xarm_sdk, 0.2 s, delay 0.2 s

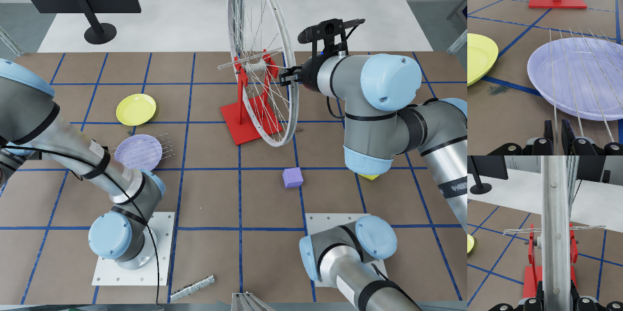R 358 -116 491, 72 26 -64, 35 -94 0, 24. L 373 566 47, 29 -78 -55, -94 -35 0, 13. Camera -114 24 942, 46 0 -89, 0 -100 0
right.set_servo_cartesian([357.9, -115.6, 491.2, 179.7, -50.0, 20.5])
right.set_gripper_position(236)
left.set_servo_cartesian([373.2, 566.0, 47.2, -179.9, -56.5, -69.9])
left.set_gripper_position(122)

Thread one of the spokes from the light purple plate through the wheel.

right.set_servo_cartesian([357.7, -115.5, 491.0, 179.8, -50.0, 20.6])
right.set_gripper_position(2)
left.set_servo_cartesian([373.5, 566.4, 46.7, -179.8, -56.4, -70.0])
left.set_gripper_position(1)
